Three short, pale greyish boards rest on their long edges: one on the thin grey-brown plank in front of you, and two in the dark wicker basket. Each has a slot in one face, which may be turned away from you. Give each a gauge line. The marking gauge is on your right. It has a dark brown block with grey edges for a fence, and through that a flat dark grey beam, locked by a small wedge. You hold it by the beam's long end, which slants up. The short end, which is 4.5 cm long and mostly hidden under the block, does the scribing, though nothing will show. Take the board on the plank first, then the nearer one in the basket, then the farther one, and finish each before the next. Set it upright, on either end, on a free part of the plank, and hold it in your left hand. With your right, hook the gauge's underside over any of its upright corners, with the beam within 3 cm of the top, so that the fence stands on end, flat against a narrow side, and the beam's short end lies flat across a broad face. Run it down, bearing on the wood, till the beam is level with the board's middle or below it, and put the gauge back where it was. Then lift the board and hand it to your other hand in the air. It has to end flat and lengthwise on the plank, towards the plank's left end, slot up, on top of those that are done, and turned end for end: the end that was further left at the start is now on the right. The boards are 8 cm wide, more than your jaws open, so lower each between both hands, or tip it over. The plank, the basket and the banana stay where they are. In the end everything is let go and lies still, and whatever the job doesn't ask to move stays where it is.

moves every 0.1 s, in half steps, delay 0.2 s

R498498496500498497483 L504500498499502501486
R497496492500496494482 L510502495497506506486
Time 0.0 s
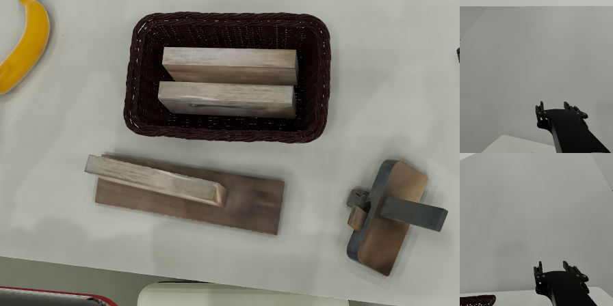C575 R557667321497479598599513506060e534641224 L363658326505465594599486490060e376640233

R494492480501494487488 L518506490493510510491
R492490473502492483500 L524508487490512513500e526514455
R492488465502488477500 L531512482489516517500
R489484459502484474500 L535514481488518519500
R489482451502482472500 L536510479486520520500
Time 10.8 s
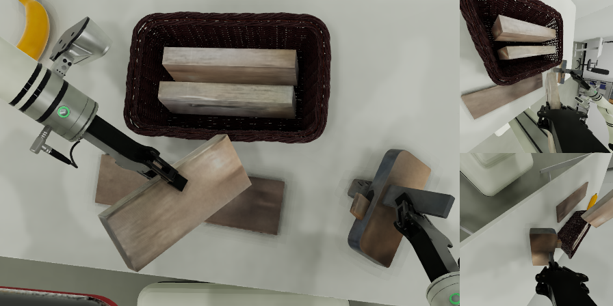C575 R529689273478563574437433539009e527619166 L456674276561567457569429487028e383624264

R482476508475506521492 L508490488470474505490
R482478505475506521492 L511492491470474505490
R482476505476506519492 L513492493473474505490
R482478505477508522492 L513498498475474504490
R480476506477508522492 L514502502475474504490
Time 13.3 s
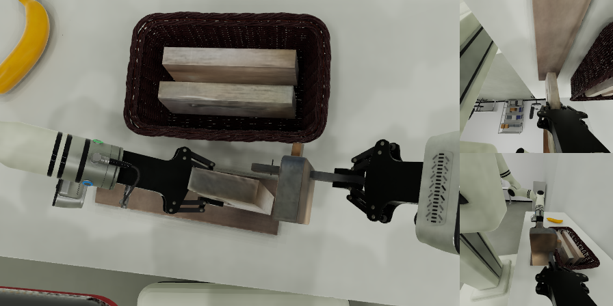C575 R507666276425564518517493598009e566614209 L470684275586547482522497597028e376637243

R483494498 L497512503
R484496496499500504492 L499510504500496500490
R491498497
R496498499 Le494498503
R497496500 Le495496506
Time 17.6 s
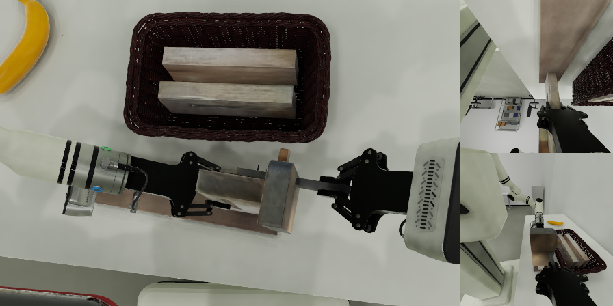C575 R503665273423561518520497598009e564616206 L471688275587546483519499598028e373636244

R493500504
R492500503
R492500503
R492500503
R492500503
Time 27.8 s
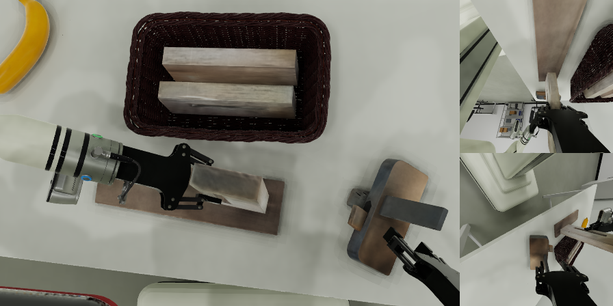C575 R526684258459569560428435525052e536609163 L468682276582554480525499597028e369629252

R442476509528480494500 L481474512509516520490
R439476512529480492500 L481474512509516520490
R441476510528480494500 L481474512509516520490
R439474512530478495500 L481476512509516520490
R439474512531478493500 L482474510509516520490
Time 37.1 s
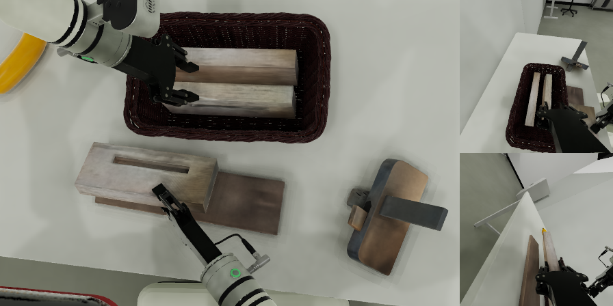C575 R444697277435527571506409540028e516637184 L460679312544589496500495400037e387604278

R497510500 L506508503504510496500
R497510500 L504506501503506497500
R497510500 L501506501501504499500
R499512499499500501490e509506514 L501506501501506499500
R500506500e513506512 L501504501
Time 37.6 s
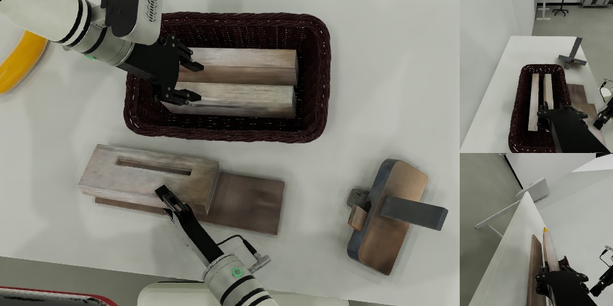C575 R443700277435527571508409542028e515639186 L461681313546589495492499400037e389605278

R498504496 L506500500
R500504497
R498502496
hold
hold
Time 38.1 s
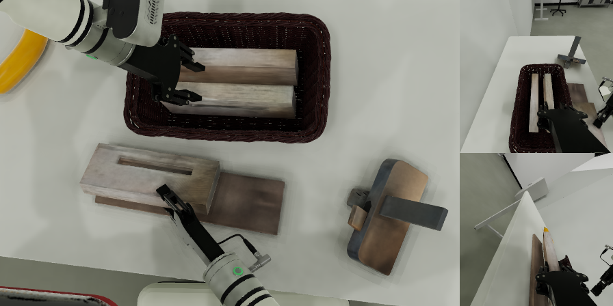C575 R443701277435527571509410542028e516639188 L461681313546589495490499401037e390605278

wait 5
R500500500500500500515
R500500500500500500515
R500500500500500500513
hold
hold
hold
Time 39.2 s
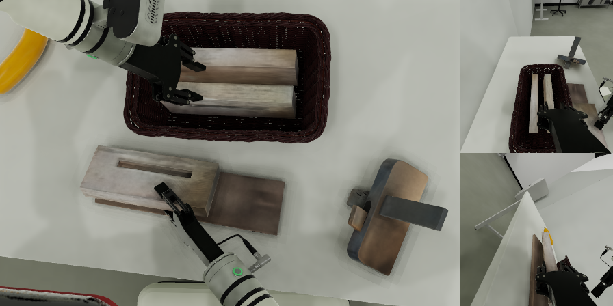C575 R443701277435527571508410542041e516639188 L461681313546588495490499401037e390605278

hold
R500502494
R498504490
R497504477
R495504470
R506502464500498497500
R520500464500496494500
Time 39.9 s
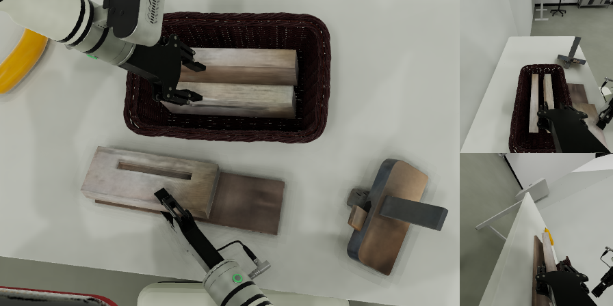C575 R443701274435527571508410542041e516638186 L461681313546588495490499401037e390605278

R546496469500494489500
R564494473500490483500
R552498483500492486500e562480490
R550494484498492487500
R561488488498490487500
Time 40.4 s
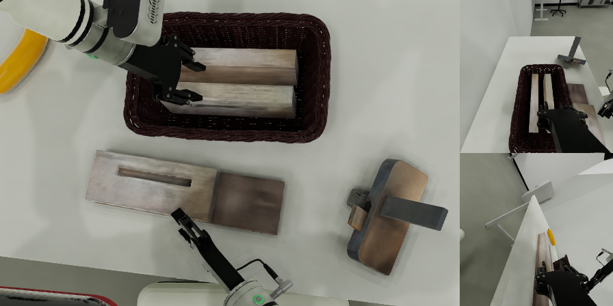C575 R451700267434532568499409542041e525633181 L461681313546588495490499401037e390605278

R575488488500490483500
R547494494500494489500
R547492494498494487500
R561488491498490484500
R575488488499488480500
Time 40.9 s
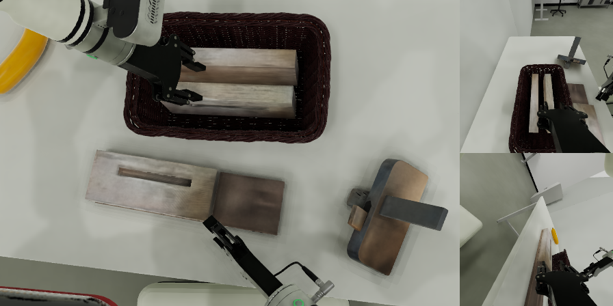C575 R464697264433539563487410542041e540627180 L461681313546588495490499401037e390605278

R548494493500494489500
R547492494500494489500 L500504500
R561486491498492484500 L503508500
R578486491498490482500 L506510500
R548492496500494489500 L504506498
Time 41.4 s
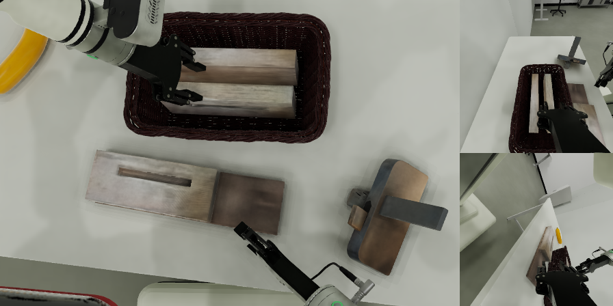C575 R479693261434549557472414542041e554616182 L461682313546588494490499401037e390605278

R545490496500494489500 L504508498
R558484491500490486500 L506514500
R578486491498490482500 L508520500
R547490497500494489500 L504512498
R545488496500494489500 L507514498
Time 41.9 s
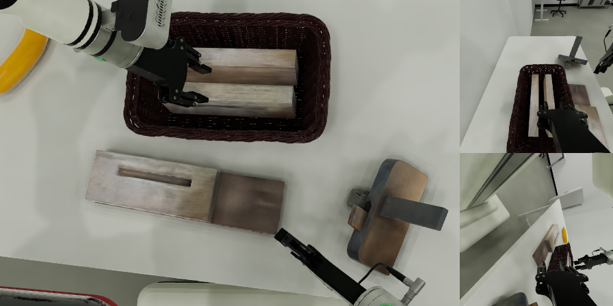C575 R492691258436556552460418541041e563604185 L463684313547588494490499401037e392606278

R558484491498490487500 L508520500
R576484492498490482500 L513526498
R547488497500494489500e509466503 L507516498
R545488496498494490500e504468498 L508516497
R558486488500490486500 L508522500
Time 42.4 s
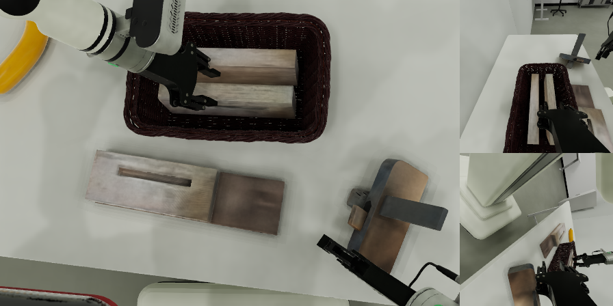C575 R506687256439564546448423538041e568592188 L466688313547588494490499401037e396607277

R570486489500490483500 L513524498
R549492492500494489500 L510514498
R539492496500496492500 L510510498
R538492495500496492500 L507510498
R539494496500496492500 L507510498
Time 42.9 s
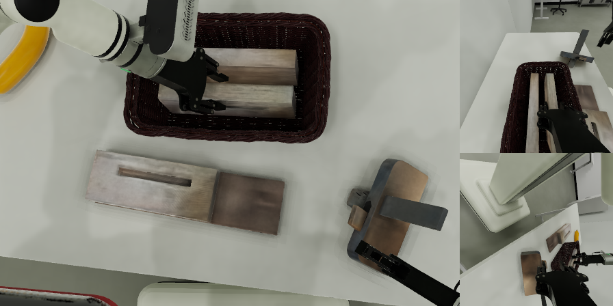C575 R518684254442570541439429535041e570582189 L468693313546588495490499401037e400608276

R531494496498496493500 L507508498
R525494499500498494500 L506506500
R518496501501498496500 L504504498
R517498500500498497500 L503506500
R517496500498498496500 L503506500
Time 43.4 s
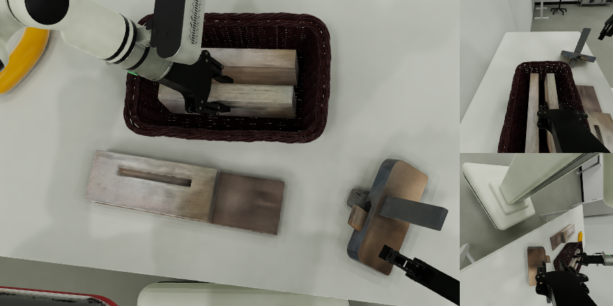C575 R525683252445573539434433533041e570578190 L469695313546588494490499401037e403609276

R520496502 L504506498
R518496504501498496500 L506506500
R513498504 L503506500
R506498503
R503498503
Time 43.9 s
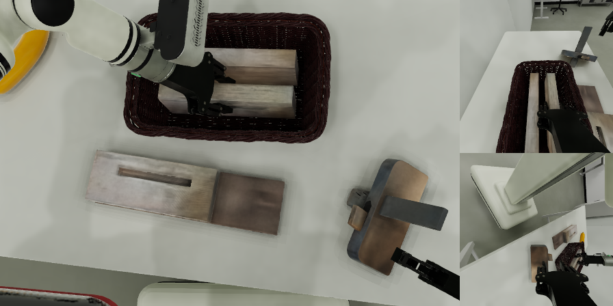C575 R528682252446575538432434532041e570576190 L470696313546588494490499401037e404609275

R503500503
R503500503
R503500503
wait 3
R500502506503504497500 L500500500500498500463
R499504507506506497500 L500500500500498500463
R497508511510510495500 L496500502500500500473
R500512517514516494500 L494500503501500501473
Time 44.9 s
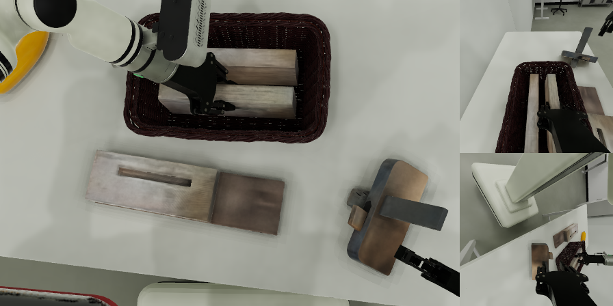C575 R529682253448575540431435532041e569577189 L470696312547588495490499401028e404609275

R499516521520520491500 L496492502501500501473
R499520521522522491500 L499482501
R498520523522524491500 L500460503
R501520525522524491500 L501444501
R498520526521522492500 L500434503
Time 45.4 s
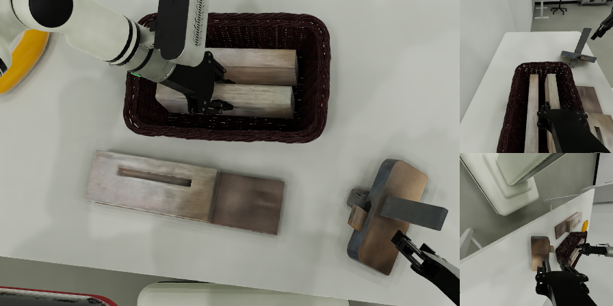C575 R529686258460571558430435531041e562585177 L470694312546589495490499401028e402608276

R499520524517518494500 L497440503
R501516520513514495500 L497448503
R500508511506508497500 L500468503
R499510510503506497500 L503470503
R498512514504506498500 L506470500
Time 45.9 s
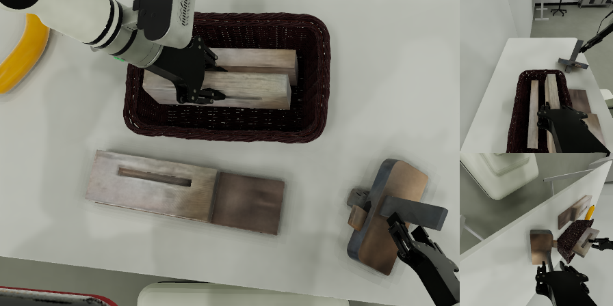C575 R529690264474563573431435531041e549600166 L469681312546589495490499401028e396604279

R495512514504506498500 L508466500
R497510511 L506472500
R497508509503502500500 L506476500
R499506507 L506482500
R497506509 L507482498
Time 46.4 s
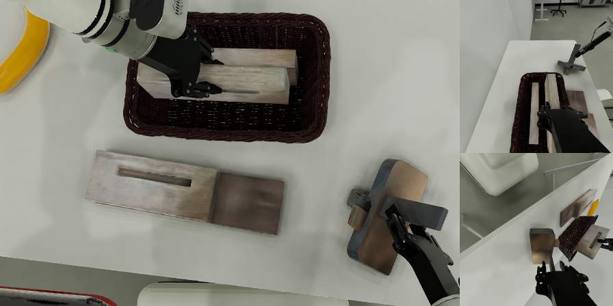C575 R529692267478561576431435532041e545604166 L469675313546589495490500401028e395601280

R495508511501500499500 L506482500
R495510511 L506480500
R495508509 L507484498
R499504504 L507488498
L506492497
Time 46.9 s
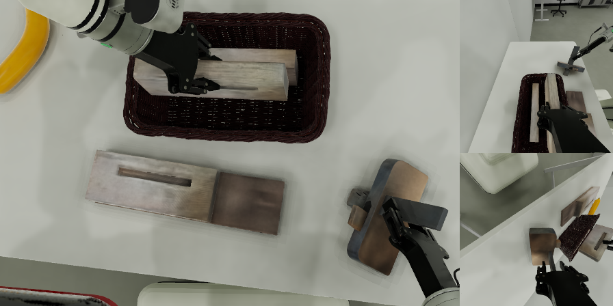C575 R528694269479560577431435532041e544607167 L469672313546589495490500401028e395600280

L504494498
L504494498
L504496498
L504496498
hold
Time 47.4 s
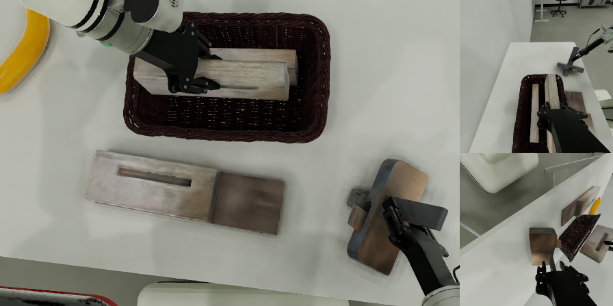C575 R528694269478560577431435532041e544608167 L469672313546589495490500401028e395600280

hold
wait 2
R500500500500500500460 L500498500496496502490
R500500500500500500460 L500496497493492502490
R500500500500500500471 L501494490487488502490
R500500500500500500491 L502492486482484502490
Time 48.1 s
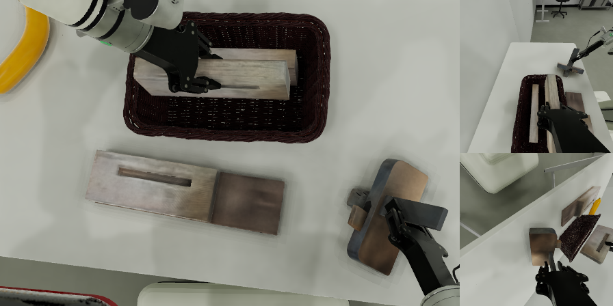C575 R528694269478560577431435532009e544608167 L470671313546589494493497400028e395599280

R500500500500500500492 L501488484477478503490
R500500500500500500492 L502488480475476504490
R500498500500500500492 L502486480475476504490
L502488480475474504490
L502486477472474504490
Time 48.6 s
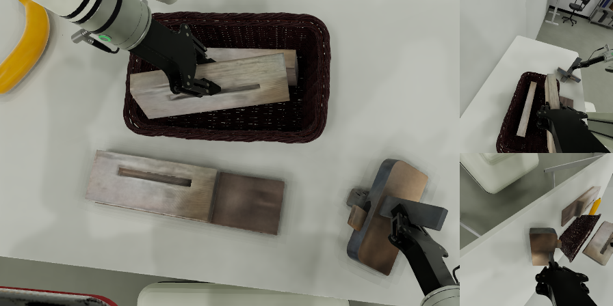C575 R528694269479560577431435532009e544608167 L469668309546588486514478404028e398597281

L501486479472476504490
L501486479472476504490
L502486477472474504490
L502488477473474505490
L504486479475474504490
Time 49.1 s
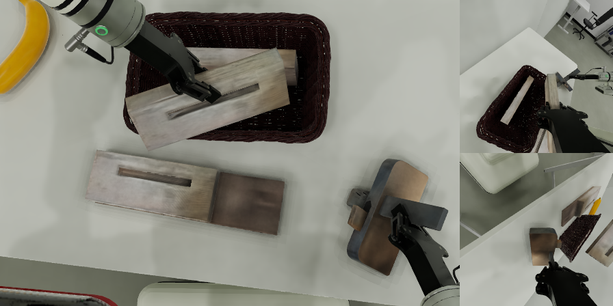C575 R528694269479560577431435532009e544608167 L469664305548585477535458416028e400595281

L502486480473474502490
L498488482472474504490
L495494482472474504490
L498496482472474504490
L498500482472474504490
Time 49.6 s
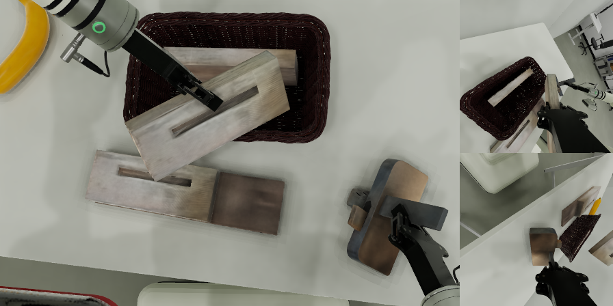C575 R528694269479560577431435532009e544608167 L470661300551580469555442440028e400595281

L498502482472472504490
R503494508 L499502477470472502490
R506486517 L498504479473474502490
R506476525496502504492 L498504482472474504490
R502472527492504509492 L500504483472474504490
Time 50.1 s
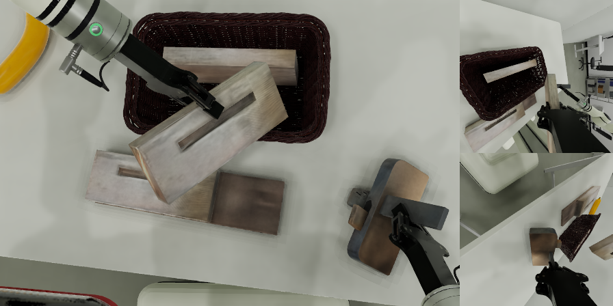C575 R528693270479561577431435532009e546606168 L470660296557574464568433471028e396599280

R496470524485504513492 L500504483472474504490
R493472519481506518492 L500504483472474504490
R488474513476506519492 L501504484472474506490
R483480506475508521492 L501504484472474506490
R480478506475508521492 L502504483472474504490
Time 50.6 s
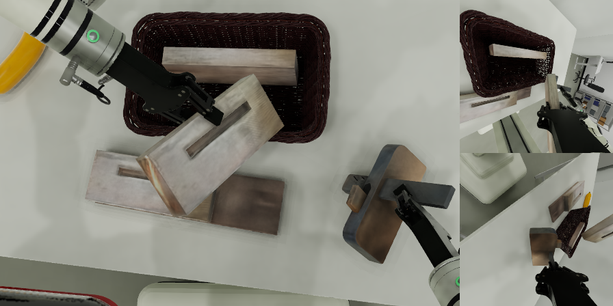C575 R528687274475567570443431545009e561596179 L470661293563567462574433506028e391604279

R483480506475508523492 L500506483472472504490
R483478509475508523492 L499506477472472504490
R483478506475508523492 L498504473472474504490
R480476509477508522492 L495506470472474504490
R482476510477508522492 L495506470473474502490
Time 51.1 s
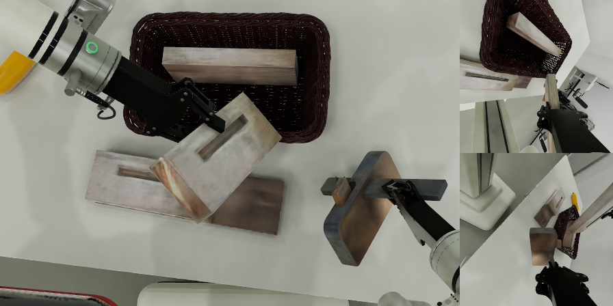C575 R523682275465575555464434566009e573581199 L471661289570561462571443540028e384610275

R485474516477508522492 L495508470472474501490
R485472516478508523492 L495510470470472502490
R485472519478508523492 L496516475472472504490
R484474517477510525492 L497522477475472504490
R483474515478508523492 L498528484475472504490e483540454
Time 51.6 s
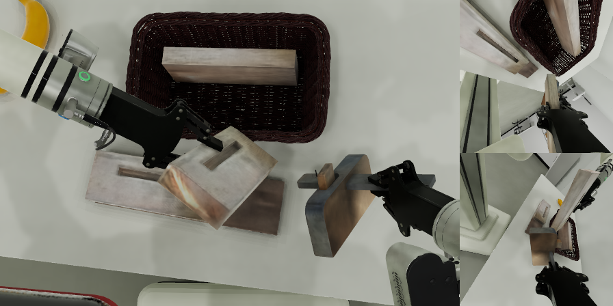C575 R518676276452577542486447583009e574569216 L470663282577554466559459569028e375619267

R482478508478506523492 L500532486476472502490e489540454
R480480501475506523492 L504534484476472502490
R479482499475506523492 L504534484475472501490
R476482499475506523492e503522511 L502532486475474501490
R477484501475508523492e506530505 L502532483476474502490
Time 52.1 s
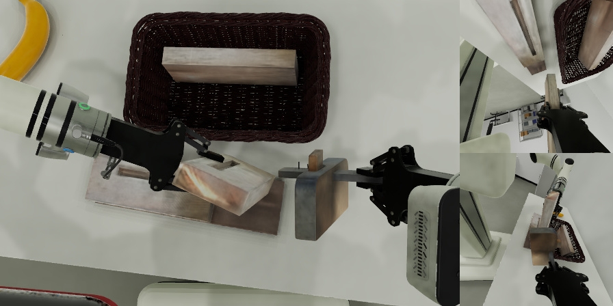C575 R513670277437573528506469595009e573567224 L470670279584549477537480591028e370628255

R477484501478508523492 L504536482479476502490
R476482499478508523492 L502542483480480501490
R483486503486504515492 L503528489487490499490
R484492502493502510492e504522493 L503524491492494500490
R484494502493504507492e505526486 L504524493494496500490
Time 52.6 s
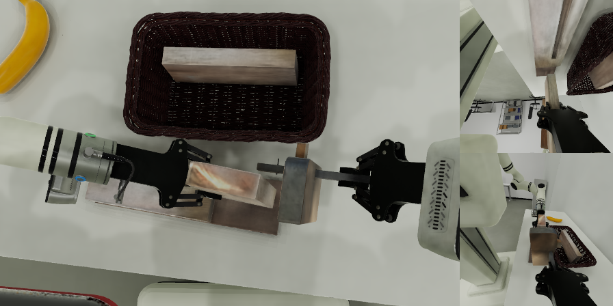C575 R508667276427565519516489598009e573571227 L470678277587547484521495598028e368633247

R484494499493502507492 L503528491
R487494499496502507492 L504522493497498500490
R492496500 L504514493
R492496500 L504512493
R489496500499500501492e504520484 L503514494
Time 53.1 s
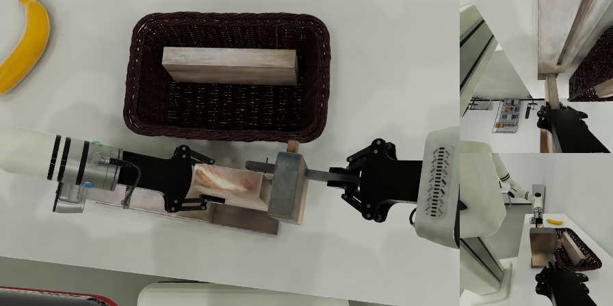C575 R505665276424562517519496598009e574575226 L470684276587547485517499599028e370634244

R487496502e505524483 L503516494
R490500499500500503492 L504516493
R491500497 L505508494
R496498502 L505502494e497496506
R497498503 L505500494e495496506
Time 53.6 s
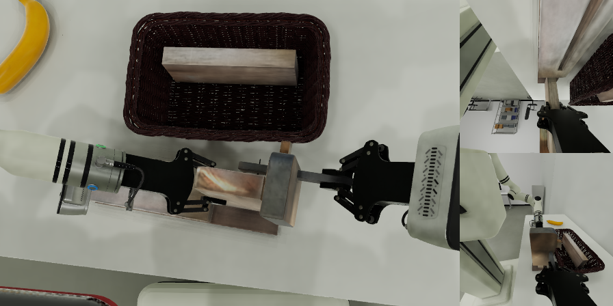C575 R503665275423561517519497598009e575578223 L470687276587548486517499599028e371635244

R499498504
hold
L501500496
hold
hold
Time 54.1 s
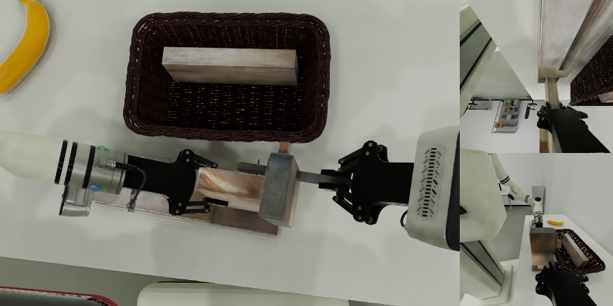C575 R503665275423561517519497598009e575578223 L470688276587547485517499599028e371635245

L501502499
L501506499
L501506499
L501506499
L500508500
L500500500
hold
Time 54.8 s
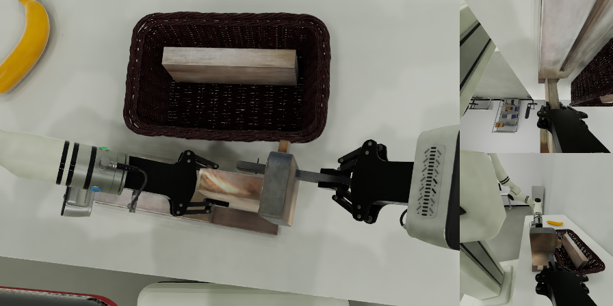C575 R503665276423561517519497598009e575578223 L470688276587546485517499599028e371635245

hold
L499504501
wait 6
R500500494
R500500492
R498500487
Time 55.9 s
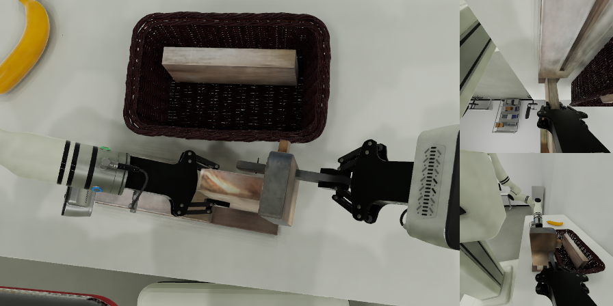C575 R503665276423561517519497598009e575578223 L471688275587547485517499598028e371635245

R500502489
R501502487e502508483
R501500487e502508480
R498502484
R497502483
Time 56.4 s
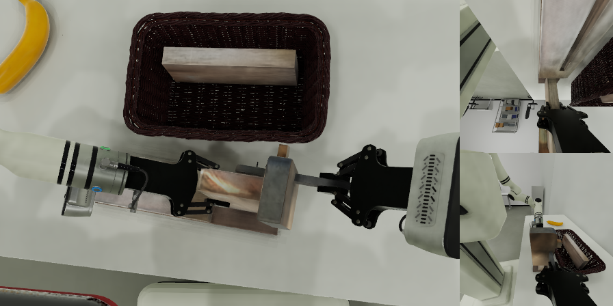C575 R503665274423561518520497598009e575578221 L471688275587547485517499598028e371635245

R500500500500500500492
hold
hold
R498502496
R497502497
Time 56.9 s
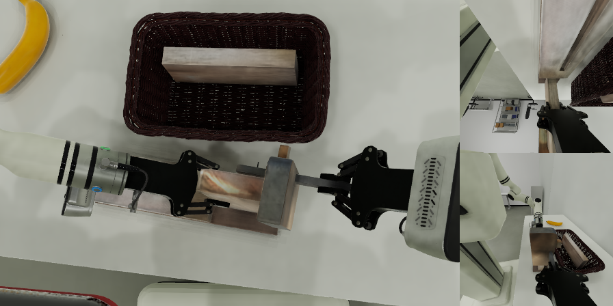C575 R503665274423561518521497598009e575579220 L470688275587547485517499598028e371635245

R494500500
R493500502
R492500503
R493502502
R492502500
R492502500
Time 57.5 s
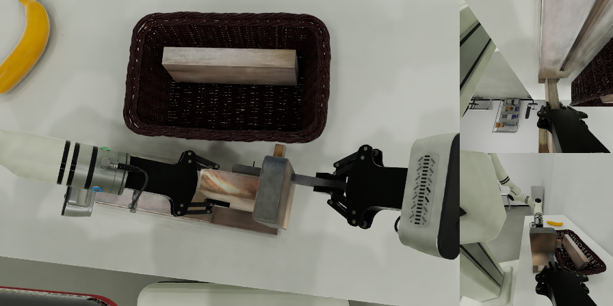C575 R501664274423561518520497598009e575579221 L470688275587547485517499598028e371635245

R489500500
R500500500
R500500500
hold
hold
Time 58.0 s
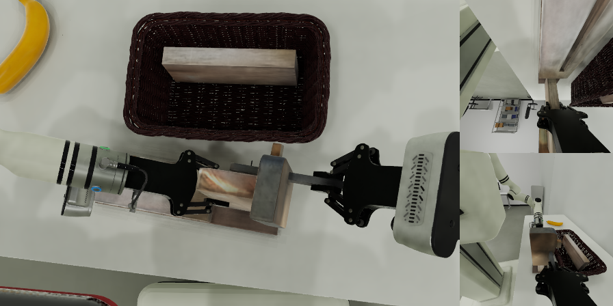C575 R501665275423561518520497598009e575579221 L470688276587547485517500599028e371635245

hold
R497500497
R498500493
R498504493
R497508494
R498518496
R498526496
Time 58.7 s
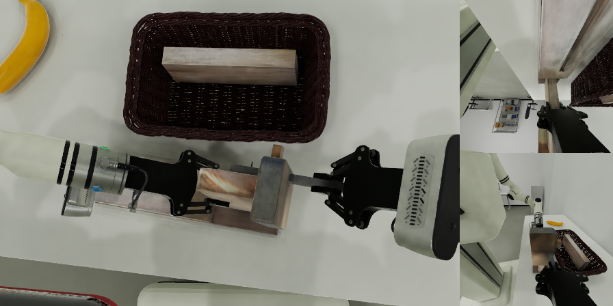C575 R501665274423561518520497598009e575580221 L470688276587547485517500599028e371635245

R498532496
R498536496
R498542496
R498544496
R497544497
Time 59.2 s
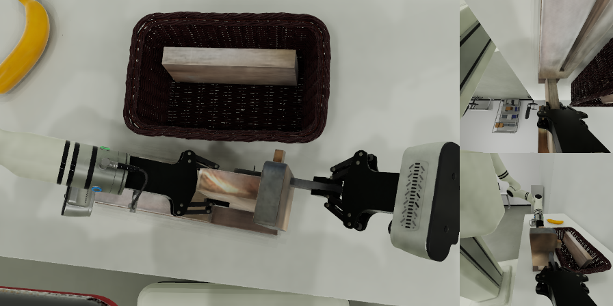C575 R501672274423561518521497598009e575586222 L470688275587547485517499598028e371635245

R497544497
R497542497
R497536497
R498526496
R498520496
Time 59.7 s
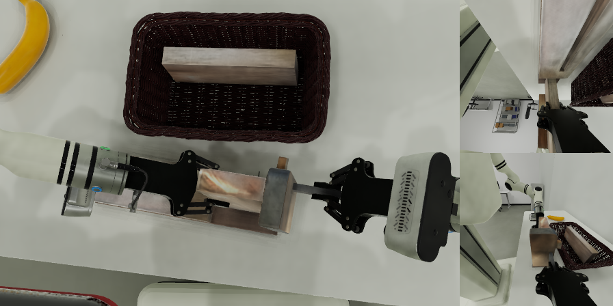C575 R500683274423561518521497598009e574595223 L470688275587547485517499598028e371635245

R498520496
R498518496
R498516496
R498514496
R498516496
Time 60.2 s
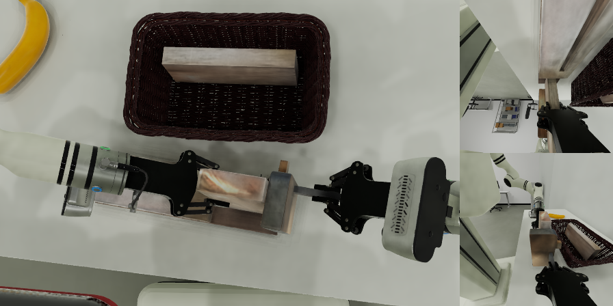C575 R500688274423561518521497598009e573599223 L470688275587547485517499598028e371635245

R498514496
R498508496
R498502496
hold
hold
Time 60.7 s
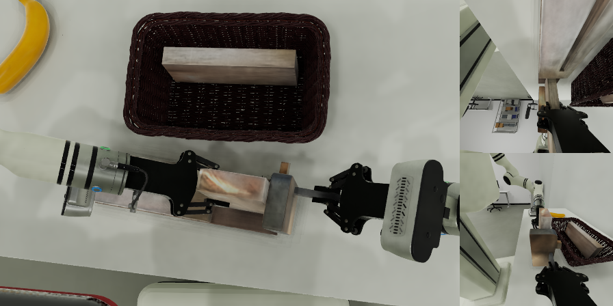C575 R500690274423561519521497598009e572600224 L470688275587547485517499598028e371635245

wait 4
R506494500
R514486502501500499492
R530480506508498494492
R541478509515498490492
R551484507524496481492
R554490507530496476492
R543498504529496475492
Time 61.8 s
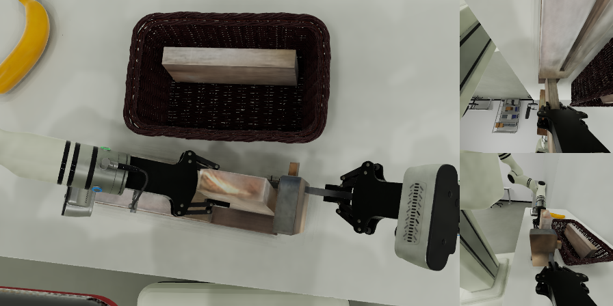C575 R506686274426564522516485598009e574595220 L471688275587547485517499598028e371635245

R533502503526496475492
R521500504523496472492
R517500505520498473492
R514500505520496473492
R520502505523496472492
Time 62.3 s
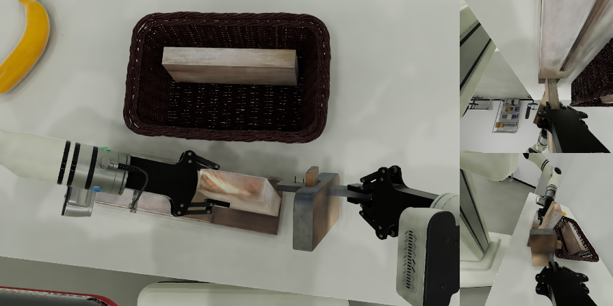C575 R512686274438572532505463593009e575588213 L471688275587547485517499598028e371635245

R524500501525492474492
R527500498523488475492
R527500498523488475492
R525500496523488475492
R527502498525490474492
